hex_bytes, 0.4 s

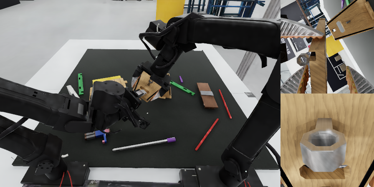R 13 341 413, -49 87 -7, 81 43 -39, 77. L 1 353 398, 56 26 79, -47 88 4, 36. Camera 563, 0 65 76, 100 0 0

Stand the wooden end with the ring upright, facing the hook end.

8008008007FC8077FE9688008037F98008008009B0
